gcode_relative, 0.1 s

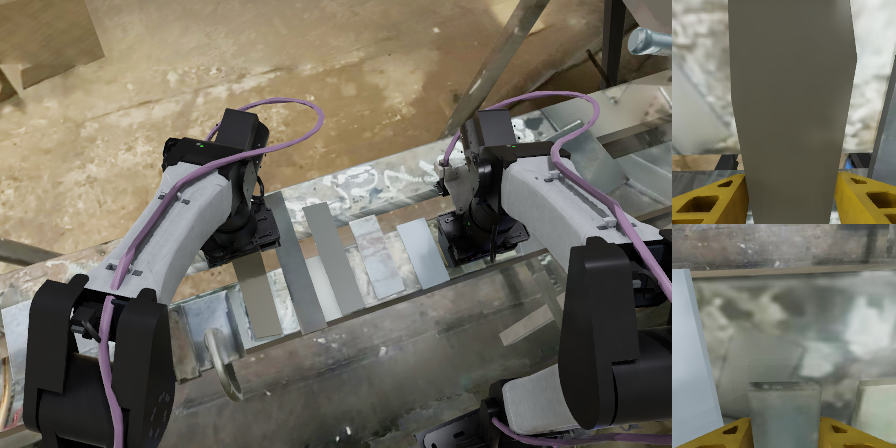R 236 -293 24, 2 1 -100, -5 -100 -1, 30. L 351 0 21, 0 1 -100, -3 -100 -1, 43. Camera 39 -17 804, 36 -14 -92, -36 -93 0

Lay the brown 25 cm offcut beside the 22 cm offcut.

T1 G91 G1 X0.0 Y-0.4 Z-1.0 A0.0 B0.0 C0.0 S0.3
T2 G91 G1 X0.0 Y-0.1 Z-0.6 A0.0 B0.0 C0.0 S0.0
